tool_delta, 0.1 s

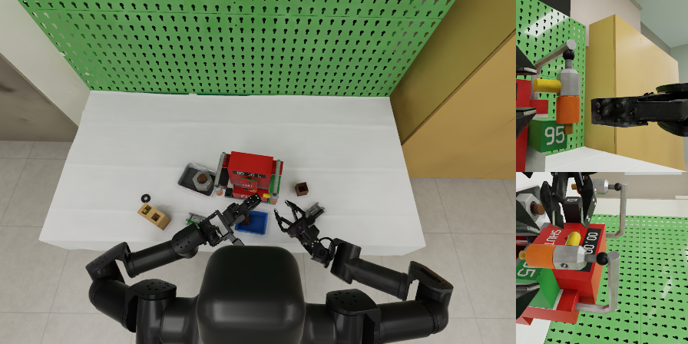R 105 956 291, -59 4 81, 80 -7 59, 45. L 12 939 318, 81 -12 57, 9 99 7, 32. Camera 1249, 2 91 42, 100 -2 0

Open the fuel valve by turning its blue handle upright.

R482490472498497502500 L497524478497487500502
